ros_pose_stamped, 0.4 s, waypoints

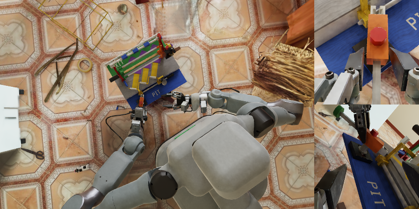R 273 16 350, 54 83 -16, 69 -32 65, 70. L 325 133 333, 55 -44 -71, -63 -78 -1, 30. Camera 223 91 1533, 4 -3 -100, -56 -83 0
right_pose: {position: {x: 0.2734, y: 0.0162, z: 0.3503}, orientation: {x: -0.497, y: -0.576, z: -0.643, w: 0.088}}
right_gripper: {position: 0.0697}
left_pose: {position: {x: 0.3252, y: 0.1325, z: 0.3330}, orientation: {x: 0.871, y: -0.308, z: 0.361, w: 0.124}}
left_gripper: {position: 0.0303}

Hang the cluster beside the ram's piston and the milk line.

right_pose: {position: {x: 0.2735, y: 0.0161, z: 0.3503}, orientation: {x: -0.497, y: -0.576, z: -0.643, w: 0.088}}
right_gripper: {position: 0.0700}
left_pose: {position: {x: 0.3170, y: 0.1408, z: 0.3459}, orientation: {x: 0.872, y: -0.307, z: 0.362, w: 0.124}}
left_gripper: {position: 0.0304}
